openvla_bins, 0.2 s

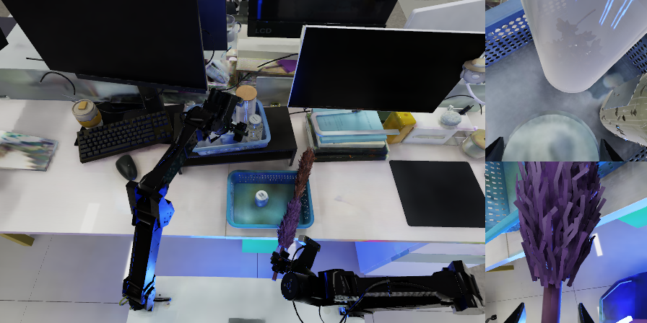R 109 285 853, -41 -18 90, 73 52 44, 38. L -43 -114 967, 27 -4 96, 90 38 -24, 68. Camera 953, 2 -52 -85

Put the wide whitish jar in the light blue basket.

132 129 120 125 127 127 109 128 128 128 128 128 129 79
